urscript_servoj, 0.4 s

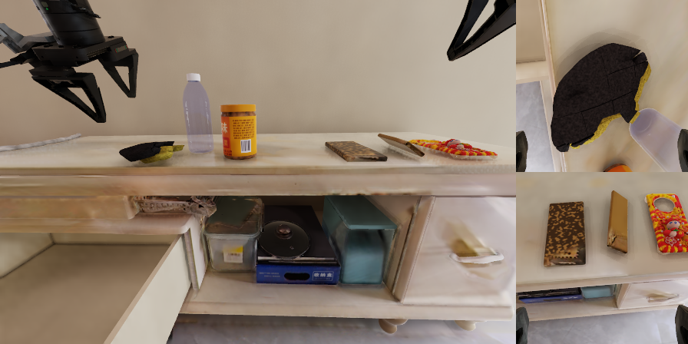R joints -14 56 64 -44 -8 -6, 297 -269 167, 81 -6 -59, -7 -100 0, 97. L joints 6 100 106 -71 0 -85, 402 260 121, 41 4 -91, 91 0 41, 97. Camera 54 -6 105, 95 3 -32, 3 -100 -2
servoj([-0.2428, 0.9772, 1.1170, -0.7746, -0.1363, -0.1028]) # right
rq_move(4) # right
servoj([0.1077, 1.7413, 1.8446, -1.2424, 0.0073, -1.4784]) # left
rq_move(2) # left

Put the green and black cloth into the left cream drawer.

rq_move(2) # right
servoj([0.1021, 1.8158, 1.9061, -1.2960, 0.0250, -1.2722]) # left
rq_move(0) # left
